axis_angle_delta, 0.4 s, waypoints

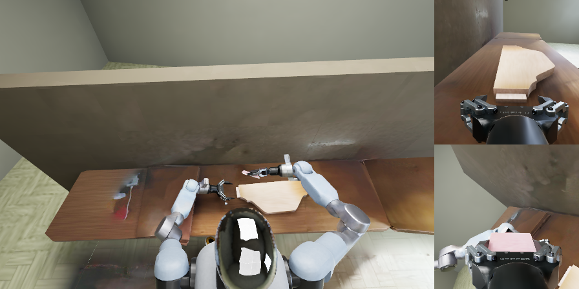R 540 -121 268, 12 96 -25, 59 -27 -76, 91. L 537 -45 39, 4 -93 -38, -100 -5 0, 103. Camera -85 52 1346, 62 0 -79, -3 -100 -2

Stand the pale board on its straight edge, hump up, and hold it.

right position: 0.0 0.0 0.0; rotation: -0.91 -0.31 0.28 0.1; gripper: 5.0
left position: 0.1 -0.6 -0.6; rotation: -0.85 -0.49 -0.21 0.1
